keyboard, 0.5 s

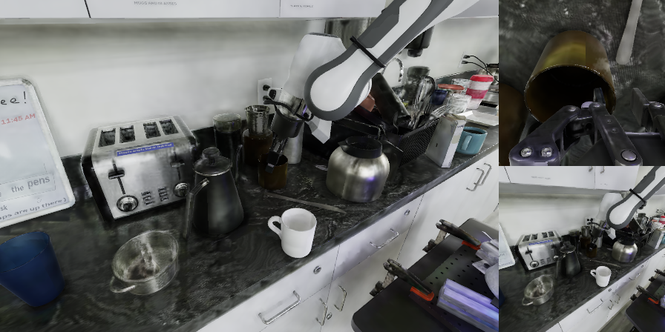R 54 343 603, -27 96 10, -32 1 -95, 32. Camera 434, -1 49 87, 100 3 0

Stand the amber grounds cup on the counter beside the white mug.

> f15
